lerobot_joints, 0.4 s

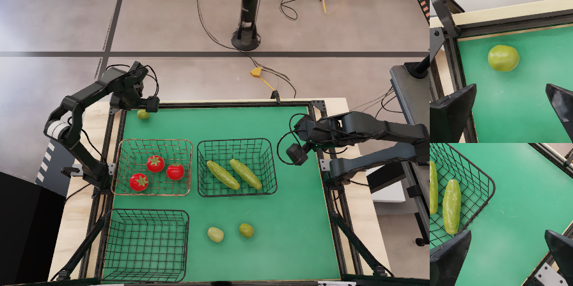R joints -4 59 67 -79 19 41, 69 -273 223, 35 30 -89, 66 -75 1, 79. L joints 62 96 72 -61 -5 -20, 288 326 105, 13 1 -99, -12 -99 -3, 75. Camera -309 12 1033, 43 0 -90, -2 -100 -1
{"right_j1.pos": -4.3, "right_j2.pos": 58.7, "right_j3.pos": 67.0, "right_j4.pos": -79.1, "right_j5.pos": 19.1, "right_j6.pos": 41.0, "right_grip.pos": 99, "left_j1.pos": 62.0, "left_j2.pos": 95.8, "left_j3.pos": 72.3, "left_j4.pos": -60.8, "left_j5.pos": -5.3, "left_j6.pos": -20.3, "left_grip.pos": 94}

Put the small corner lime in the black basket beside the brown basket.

{"right_j1.pos": -4.3, "right_j2.pos": 58.7, "right_j3.pos": 67.0, "right_j4.pos": -79.1, "right_j5.pos": 19.1, "right_j6.pos": 41.0, "right_grip.pos": 100, "left_j1.pos": 65.0, "left_j2.pos": 99.7, "left_j3.pos": 74.5, "left_j4.pos": -59.5, "left_j5.pos": -4.2, "left_j6.pos": -20.5, "left_grip.pos": 93}
